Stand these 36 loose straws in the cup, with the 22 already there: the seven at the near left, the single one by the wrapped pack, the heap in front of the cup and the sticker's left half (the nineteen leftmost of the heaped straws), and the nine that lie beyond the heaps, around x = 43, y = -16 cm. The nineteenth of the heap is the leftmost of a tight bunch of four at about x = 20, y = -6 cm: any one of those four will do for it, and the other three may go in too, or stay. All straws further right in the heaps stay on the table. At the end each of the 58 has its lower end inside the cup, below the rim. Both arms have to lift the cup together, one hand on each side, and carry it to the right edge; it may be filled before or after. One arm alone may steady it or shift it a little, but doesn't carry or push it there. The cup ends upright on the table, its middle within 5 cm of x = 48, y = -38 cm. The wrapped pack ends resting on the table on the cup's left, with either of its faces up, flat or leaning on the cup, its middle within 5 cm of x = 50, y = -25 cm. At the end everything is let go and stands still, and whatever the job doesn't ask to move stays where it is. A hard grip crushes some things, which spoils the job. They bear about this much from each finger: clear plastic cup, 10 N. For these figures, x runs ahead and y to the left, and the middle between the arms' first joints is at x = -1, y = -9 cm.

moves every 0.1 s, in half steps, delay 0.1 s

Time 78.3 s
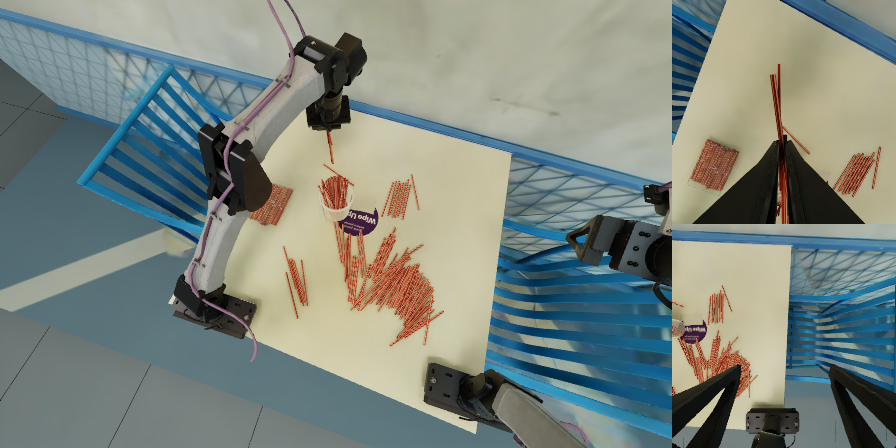C569 R602600276514588545596499472090 L489640371495594534599501512007

L519510451502500500500
L528500455513500499500
L530486466529500498500
L525474481543500499500
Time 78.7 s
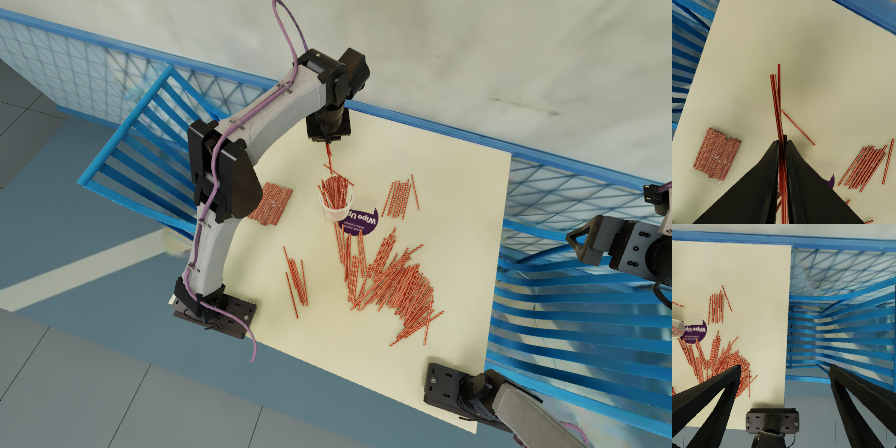C569 R602600276514588545596499472090 L490642362492594533599504512007

L520462494553500499500
L518454504559498501500
L518456504561498501500
L516460500561498501500
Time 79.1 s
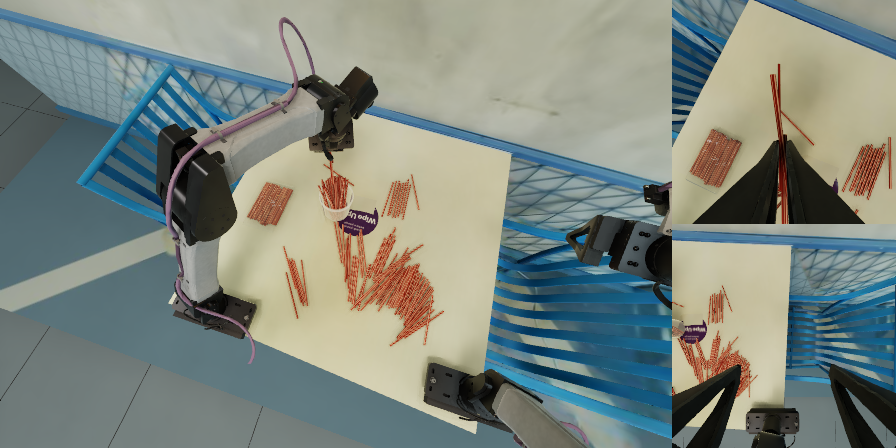C569 R602600276514588545596499472090 L491637357490583554599504511007

L517466489561498501500
L516464485561498501500
L517466479563498502500
L517468477563498502500
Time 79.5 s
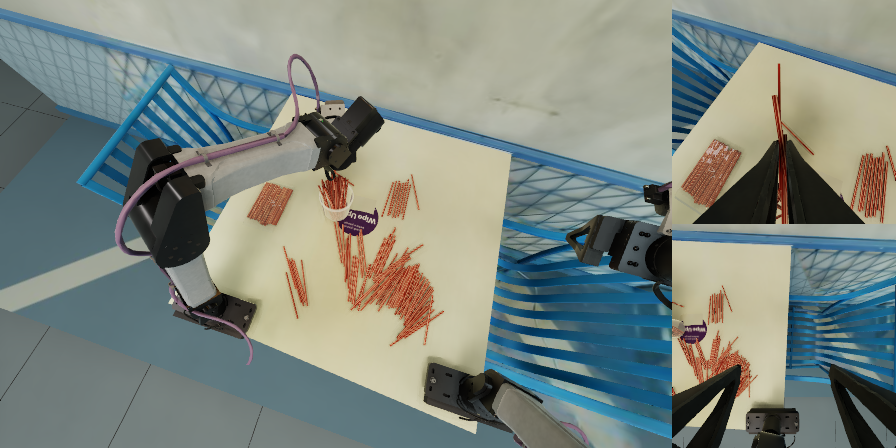C569 R602600276514588545596499472090 L492634353489569572599505511007

L517476471563498502500
L516480467563496502500
L513492460563496502500
L513498458561496501500
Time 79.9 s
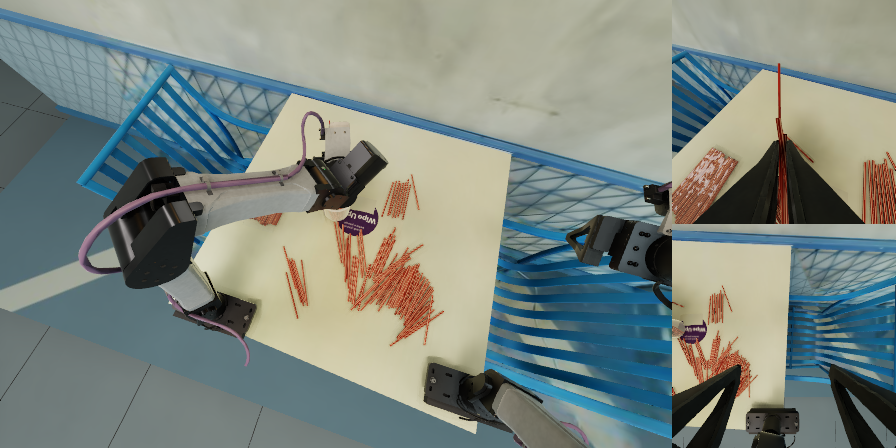C569 R602600276514588545596499472090 L494635345488543589599506510007

L508492473548496498500
L509492479542496495500
L508500481536496496500
L505520477531496501500
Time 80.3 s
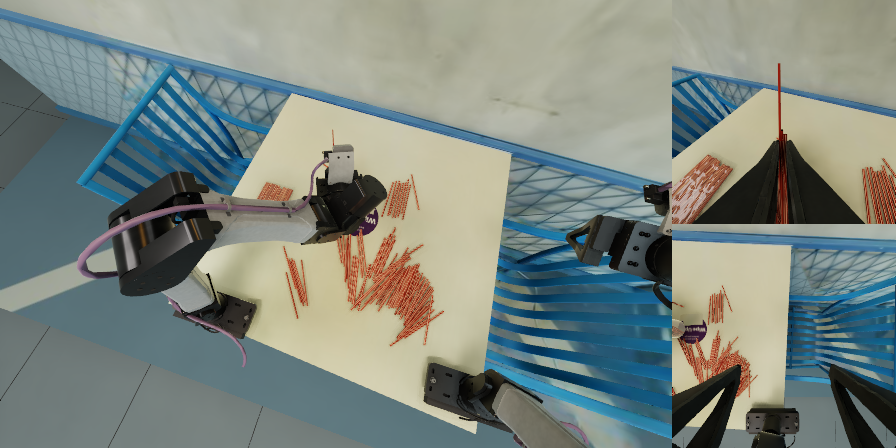C569 R602600276514588545596499472090 L495634340489525596599503511007

L508530475524498503500
L506522481518500502500
L501516484514500501500
L501516484514500503500
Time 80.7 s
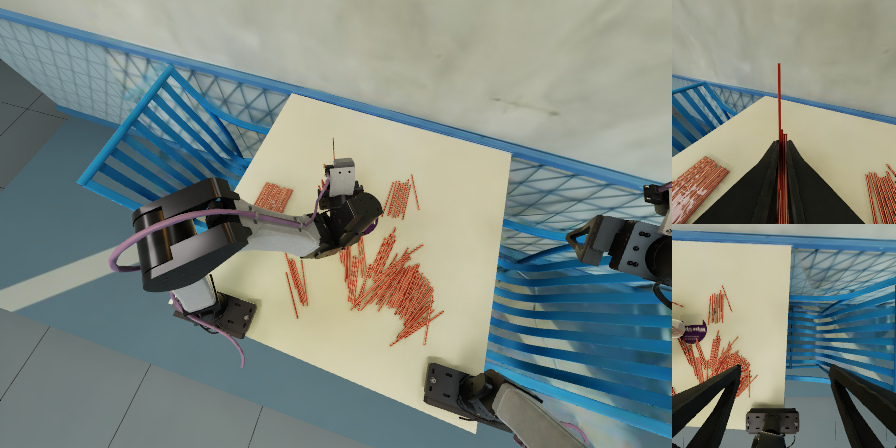C569 R602600276514588545596499472090 L495636338487513598599501513007

L502524480511500505500
L503530478511502506500
L503530478511502506500
L501524484509502506500
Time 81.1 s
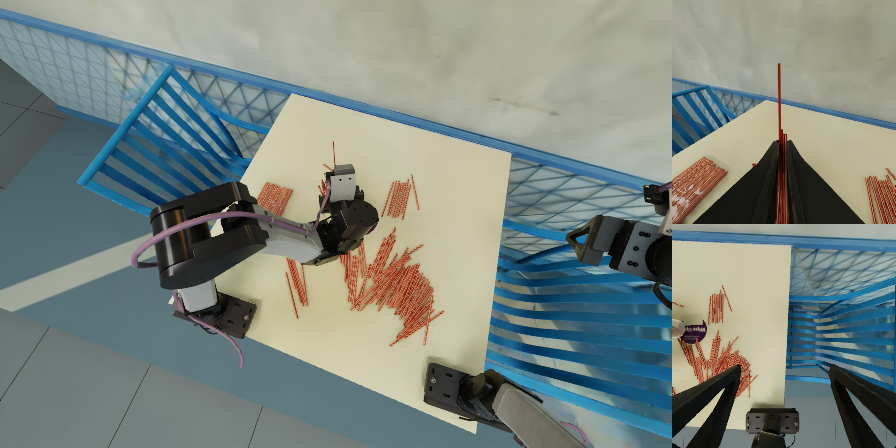C569 R602600276514588545596499472090 L496637336487508599599501513007

L501518488505502505500
L498514489
L498516491
L500520490499504506500
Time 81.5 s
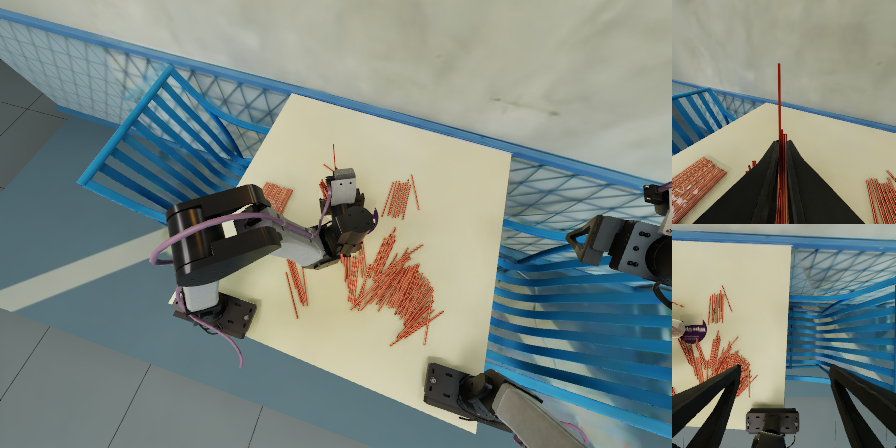C569 R602600276514588545596499472090 L496637335486504599599499514007

L500522490498504508500
L500522490498504508500
L500522490498504508500
L502524490498504508500
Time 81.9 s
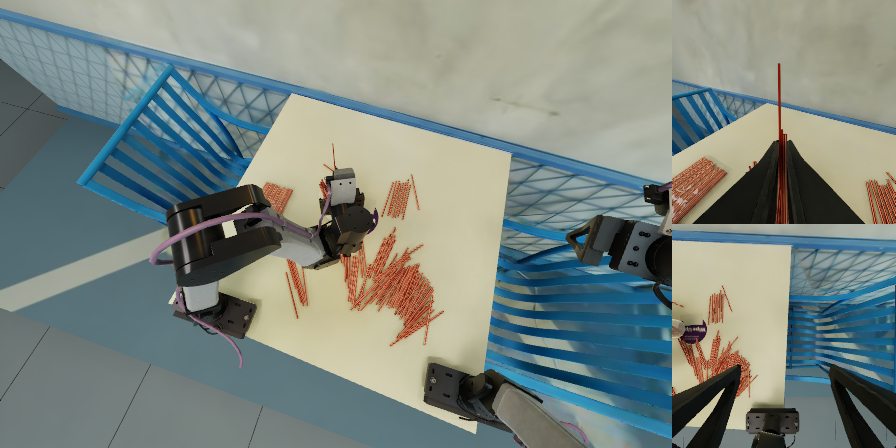C569 R602600276514588545596499472090 L496637335486504599599499515007

L502524490496504507500
L502524492496506507500
L502524492496506507500
L502524492499506506500
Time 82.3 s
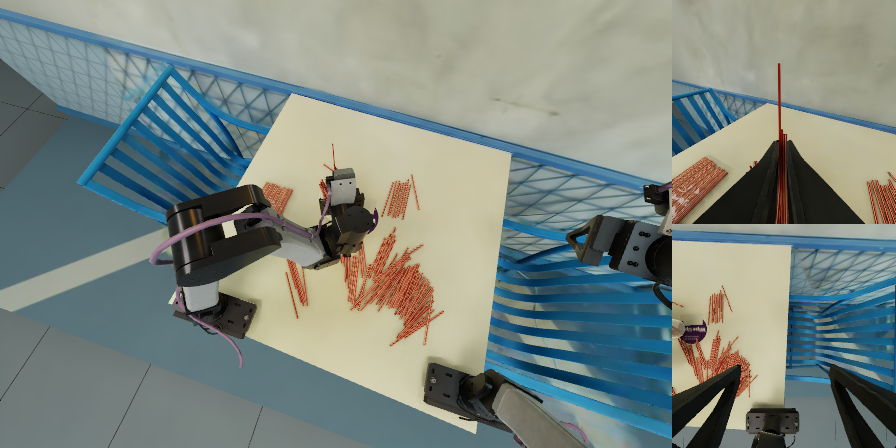C569 R602600276514588545596499472090 L496637335485504599599500515007

L502524492498506508500
L502524492497506505500
L502526492496506507500
L502526492496506507500
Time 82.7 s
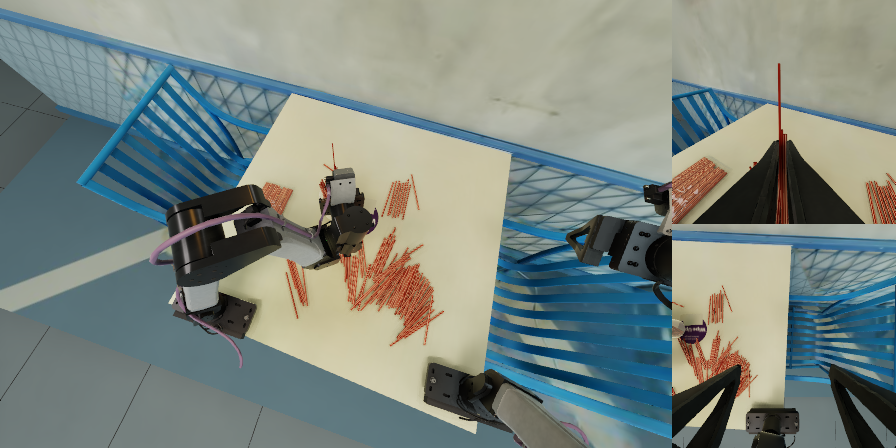C569 R602600276514588545596499472090 L496637335485504599599499515007

L502524492496506507500
L502524492496506507500
L502524492496506507500
L502524492496506507500
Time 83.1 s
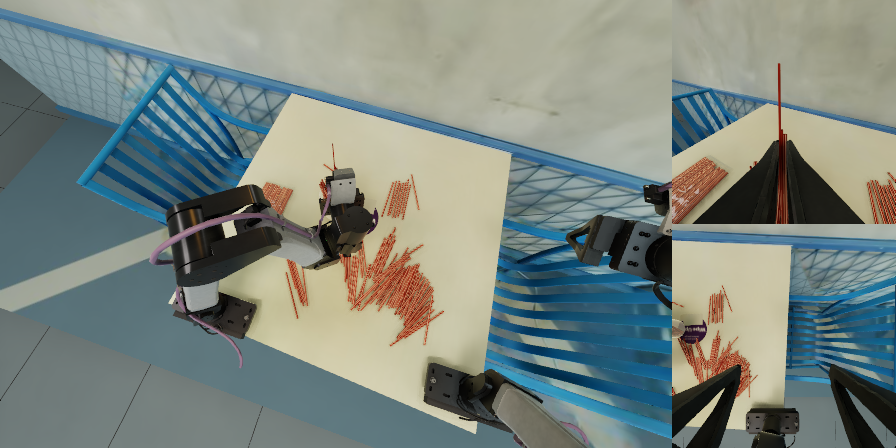C569 R602600276514588545596499472090 L496637335485504599599500515007

L502524492496506507500
L504522493499506506500
L506520493499506504500
L506520493499506504500
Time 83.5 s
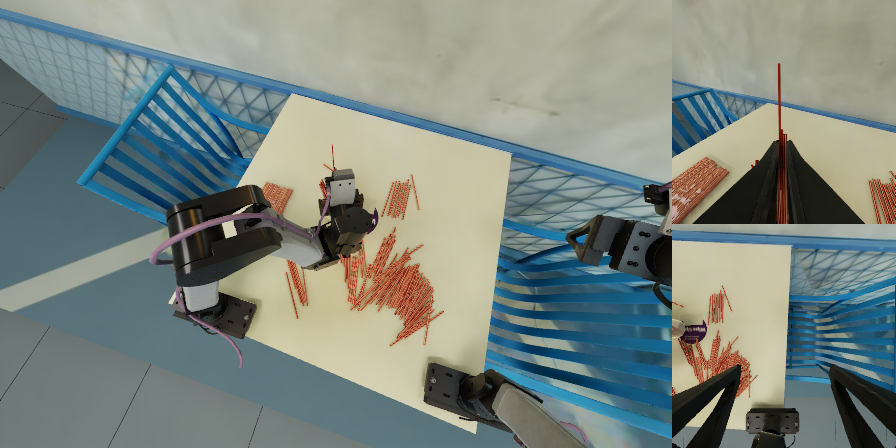C569 R602600276514588545596499472090 L495638335485504599599500515007

L506520493497506505500
L505520495496504507500
L503520495496504507500
L505518495497504505500
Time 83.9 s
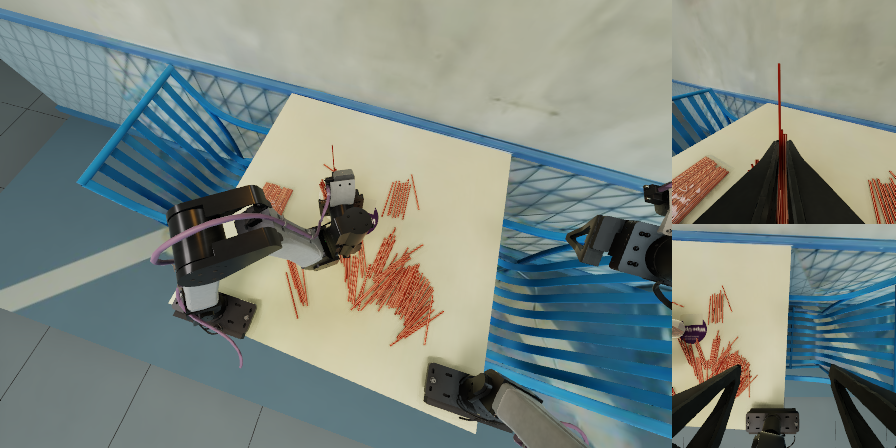C569 R602600276514588545596499472090 L495638335485504599599501515007

L505516495499504504500
L505516495499504504500
L505516495
L505516495499504504500
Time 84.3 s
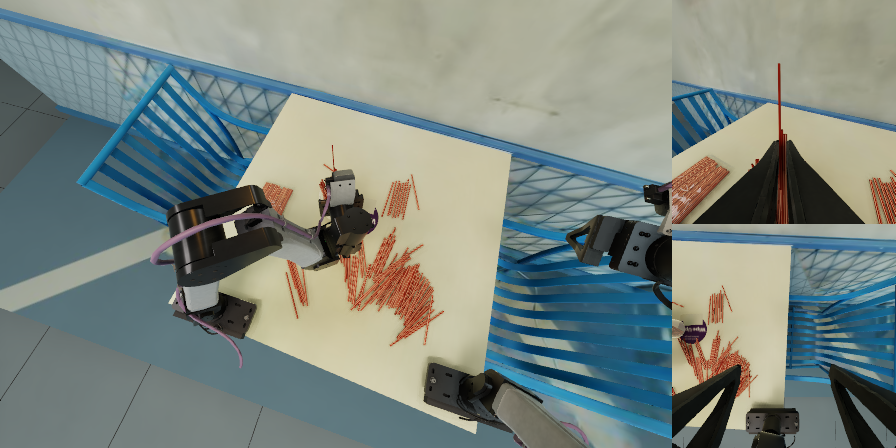C569 R602600276514588545596499472090 L495638335485504599599501515007

L505516495499504504500
L505518495499504504500
L505518495499504504500
L505518495497504505500
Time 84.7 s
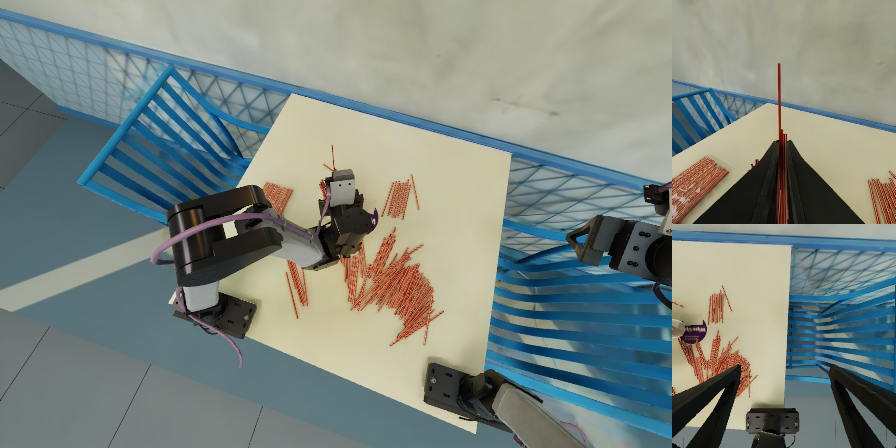C569 R602600276514588545596499472090 L495638335485504599599500515007

L505518495497504505500
L505518495497504505500
L505514495499504504500
L505514495
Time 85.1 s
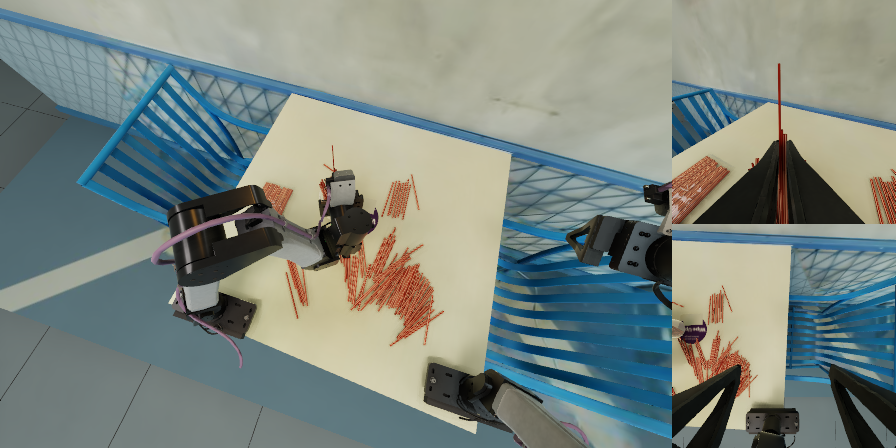C569 R602600276514588545596499472090 L495638335485505599599501515007

L505514495
L505514495499504504500
L505514495499504504500
L505516495499504504500
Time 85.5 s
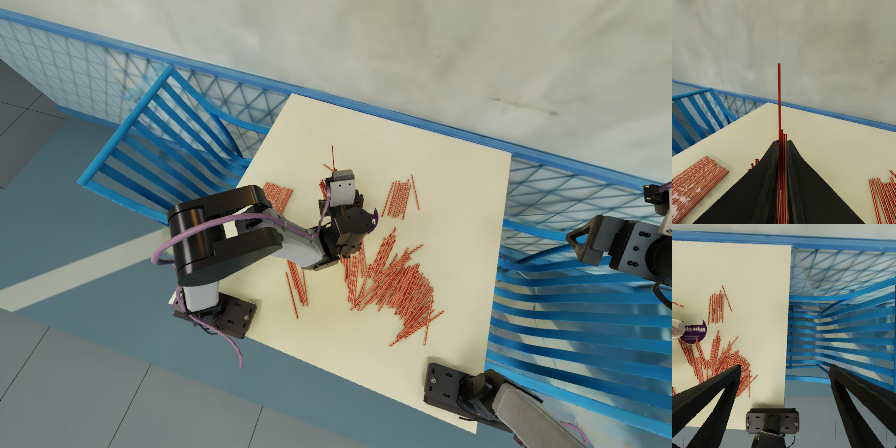C569 R602600276514588545596499472090 L495638335485504599599500515007

L505516495499504504514
L505516495499504506513
L505516495499504506508
L505516495499504506500
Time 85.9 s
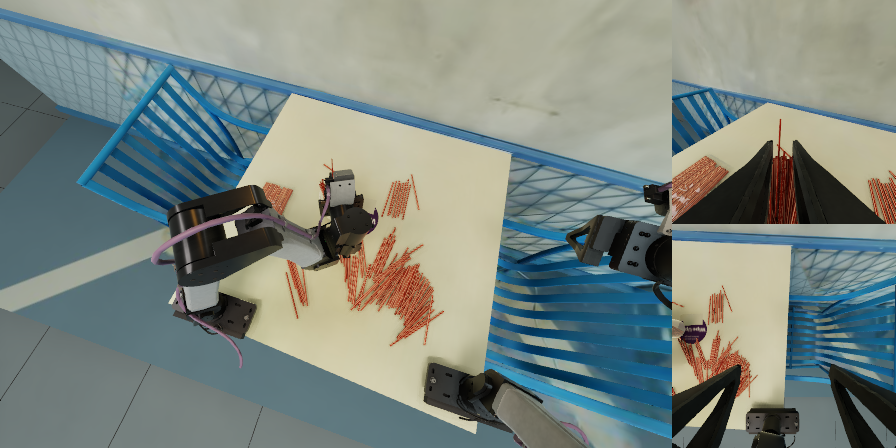C569 R602600276514588545596499472090 L495638335485504599599500515019

L505516495499504506500
L505516495497504505500
L505516495497504505500
L505516495499504506500
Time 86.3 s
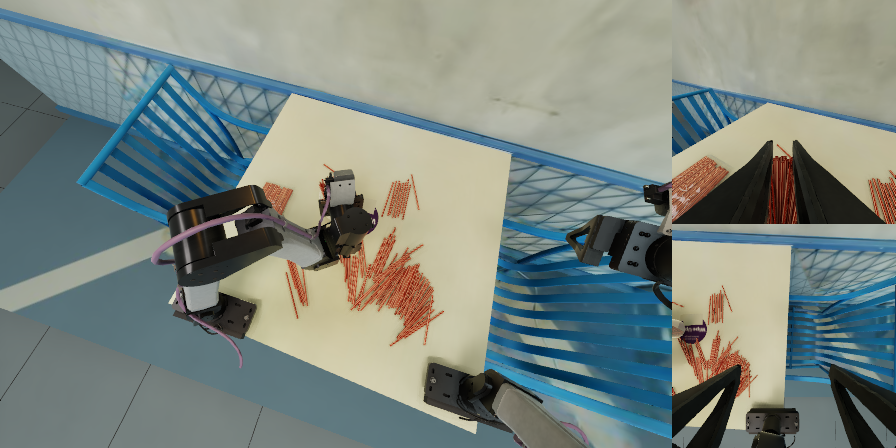C569 R602600276514588545596499472090 L495638335485504599599501515019

L505514495499504504500
L505514495
L505516495499504504500
L505514495499504504500
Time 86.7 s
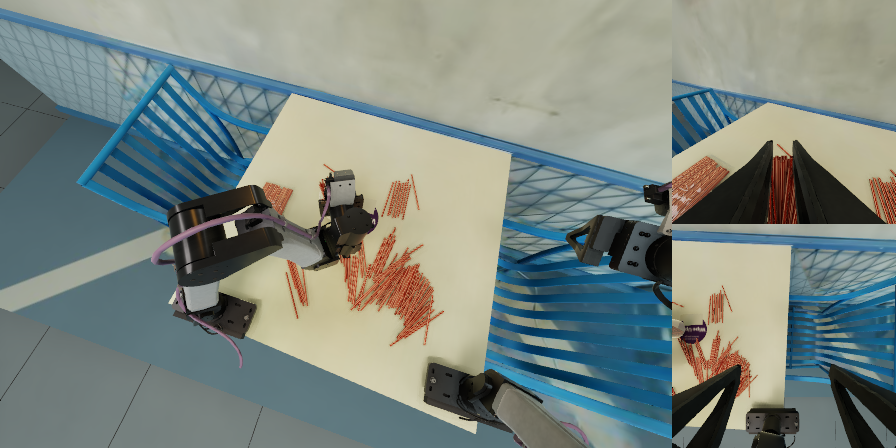C569 R602600276514588545596499472090 L495638335485504599599501515019

L505516495499504504500
L505516495499504504500
L505516495499504504500
L505516495499504506500
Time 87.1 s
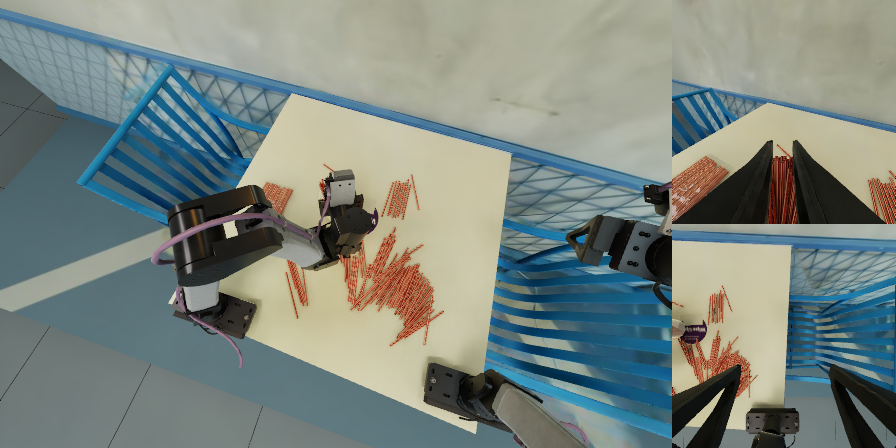C569 R602600276514588545596499472090 L495638335485504599599500515019

L505518495497504505500
L505518495497504505500
L505518495497504505500
L505516495499504504500
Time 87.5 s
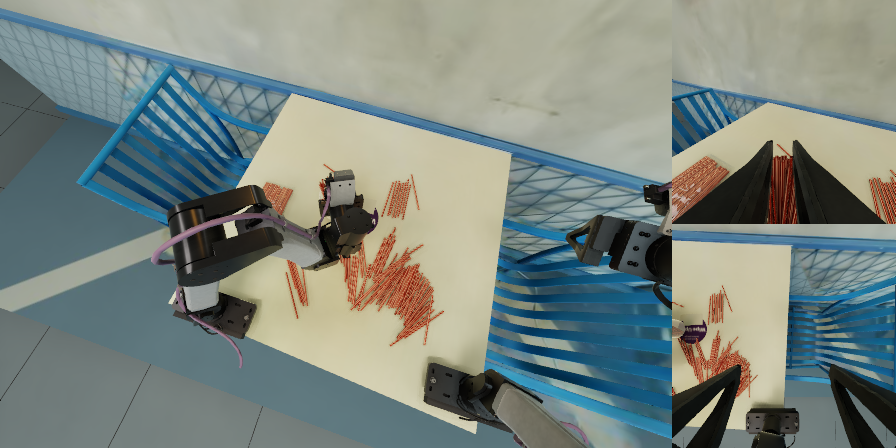C569 R602600276514588545596499472090 L495638335485505599599501515019

L505514495499506504500
L505514495499504504500
L505514495499504504500
L505516495499504506500
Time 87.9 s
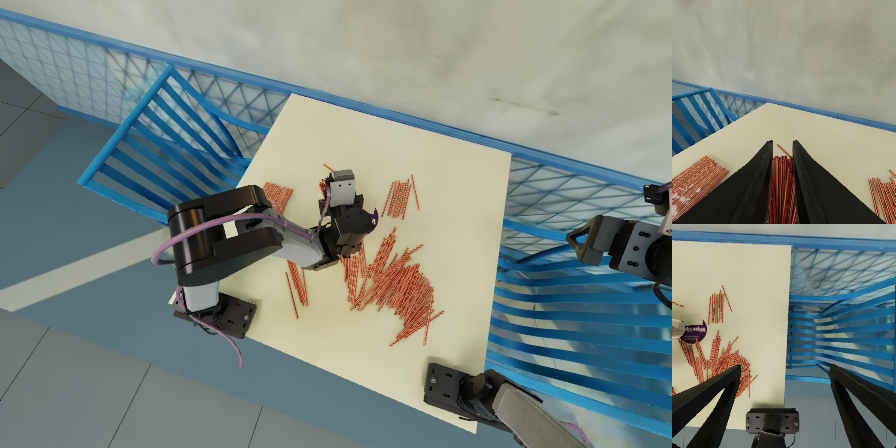C569 R602600276514588545596499472090 L495638335485504599599500515019

L505516495499504506500
L505516495499504506500
L505516495499504504500
L505516495499504504500
L503514495497504503500
L503512497497504503500
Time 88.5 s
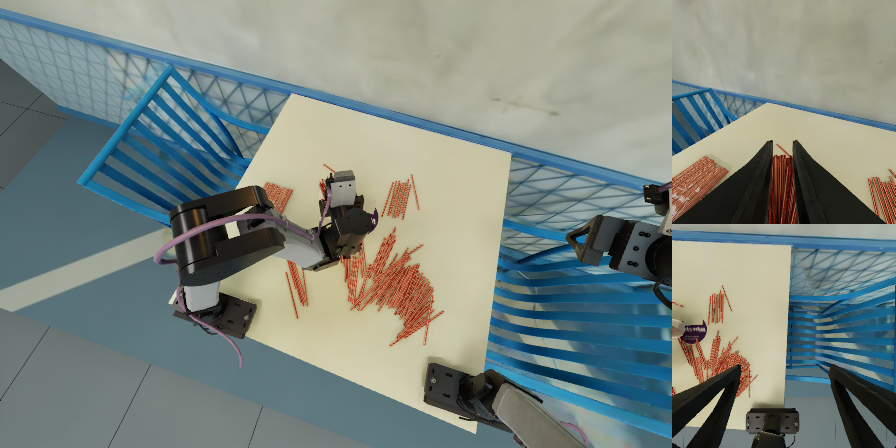C569 R602600276514588545596499472090 L496638335486504599599501514019

L503512497497504503500
L503510497
L503510497
L503510497
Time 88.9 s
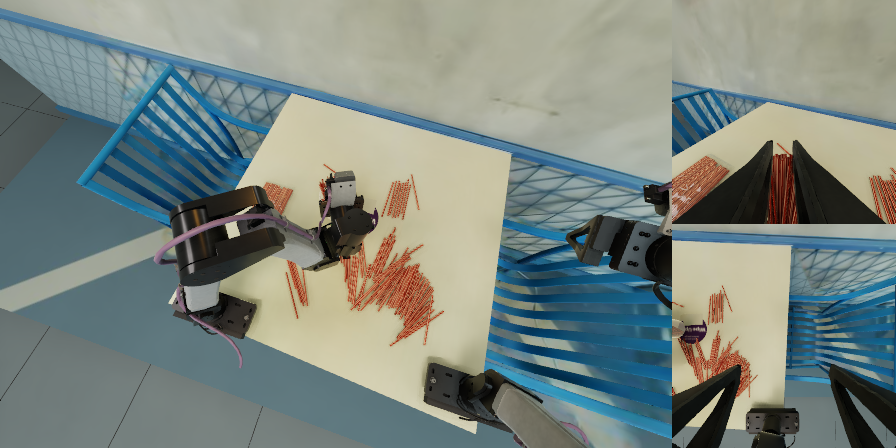C569 R602600276514588545596499472090 L496639334486505599599502514019

L503486495493506503500
L501464494485508503500
L502456490473512502500
L503458488461514500500
L503486488452514504495
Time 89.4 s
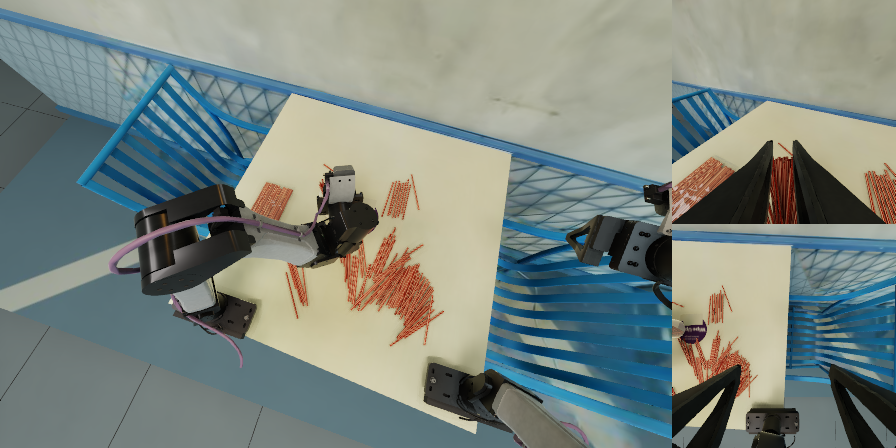C569 R602600276514588545596499472090 L496631334490513599599501510019

L495516485443516510495
L488534481439516515495
L482532478438516513500
L482520478439514509500
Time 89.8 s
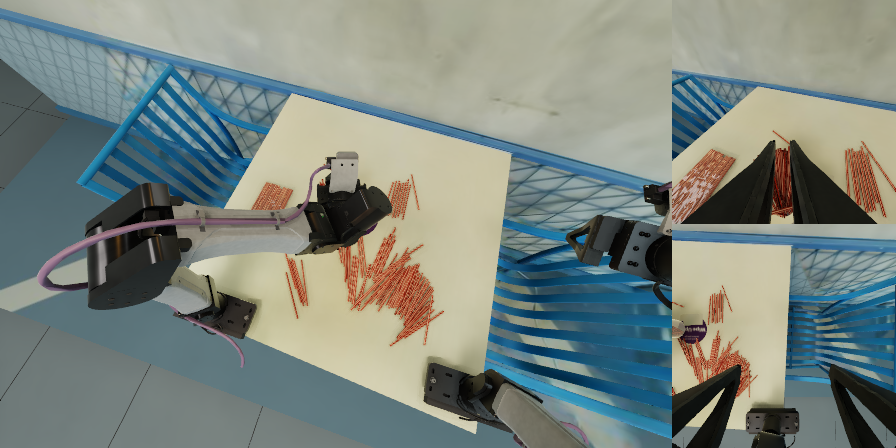C569 R602600276514588545596499472090 L497631332497537593600506501013

L484510478441514508500
L487506477441514506500
L487506475441514506500
L488506473442514504495
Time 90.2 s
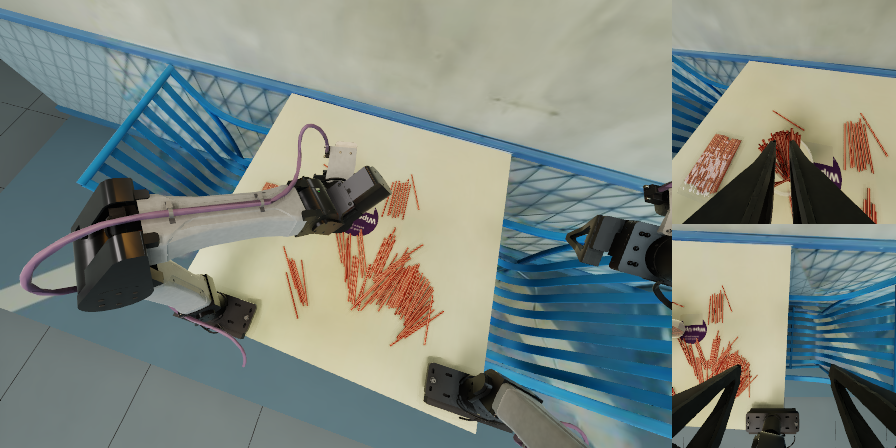C569 R602600276514588545596499472090 L497632331500558581599508494013

L488504473442514504495
L490504471442514504500
L490508469441516506500
L492514470441518508500
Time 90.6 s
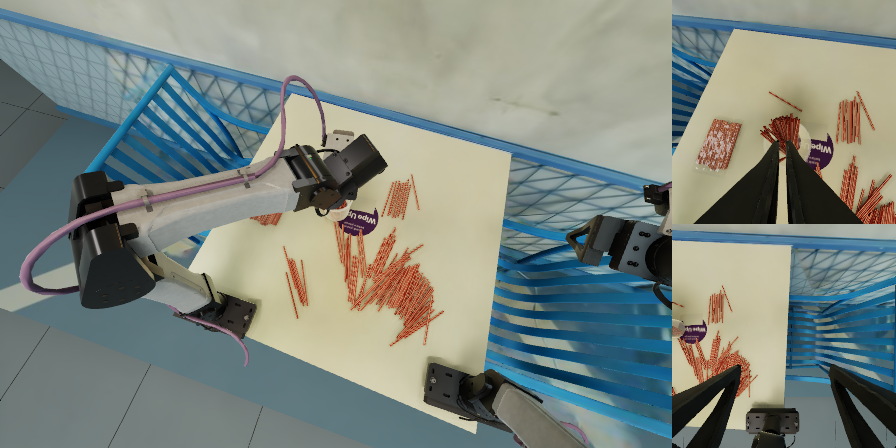C569 R602600276514588545596499472090 L496630329506579561599503487006

L491522467440520511500
L489520465440520511495
L490516463441522510495
L491512467456516507500
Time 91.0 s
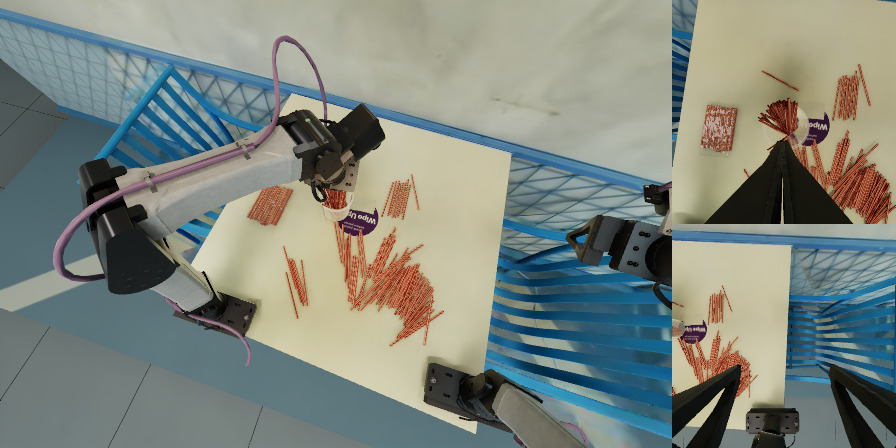C569 R602600276514588545596499472090 L495631327507591541598502480000

L491512474470512506500
L493510478483508504500
L497506487489506504500
L499504494493504503500
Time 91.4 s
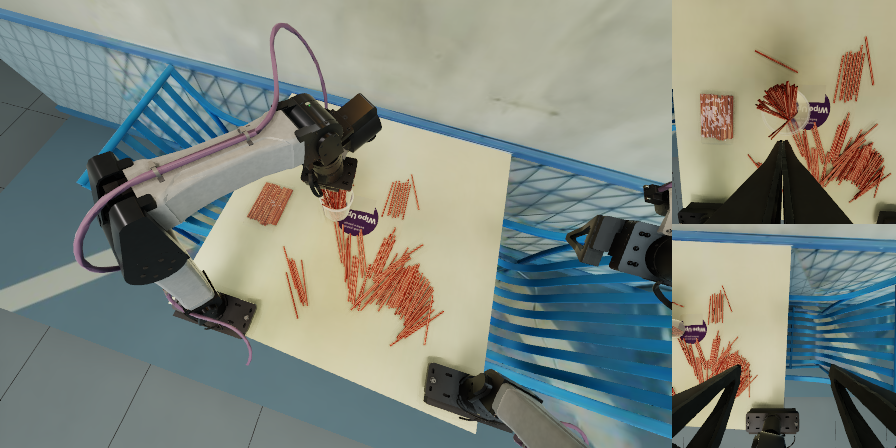C569 R602600276514588545596499472090 L494632324507596528597500476000

L500502498496504501500
hold
hold
L503514523496488501500
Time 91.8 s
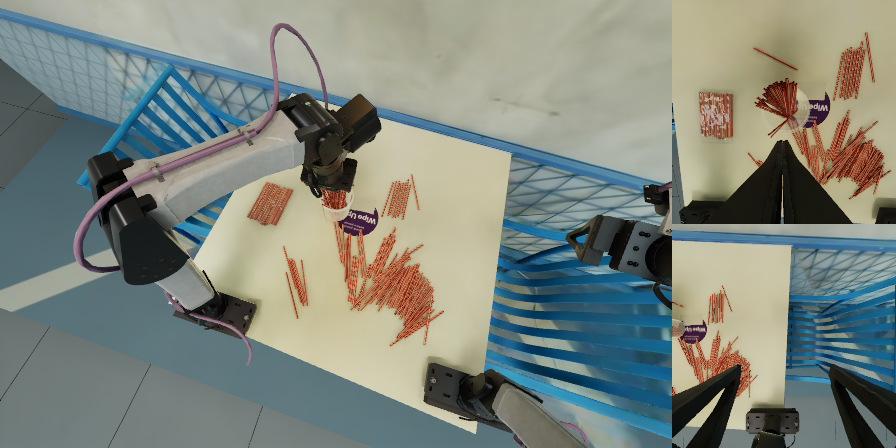C569 R602600276514588545596499472090 L494632323507596527597500475000

L504528548494474501500
L505540569494460499536
L502546574494450499536
L502542574495446497522
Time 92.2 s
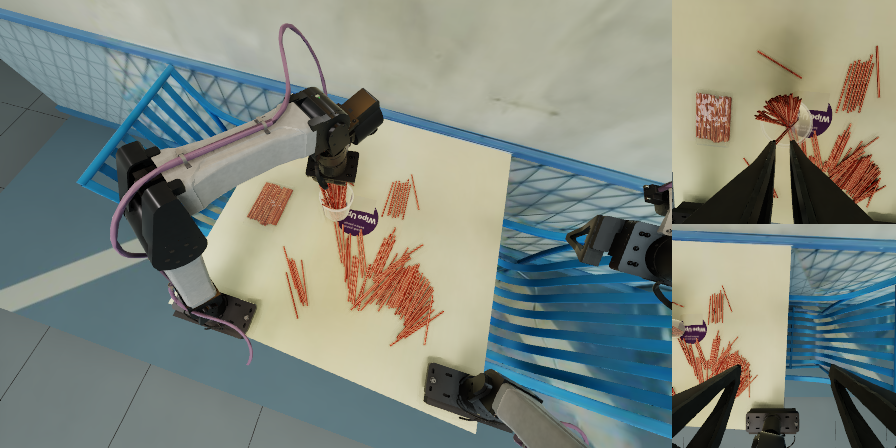C569 R602600276514588545596499472090 L495637331503597525599500486024

L504538575497446495500
L502538576498444498500
L498542573496444499500
L495550571496446501500
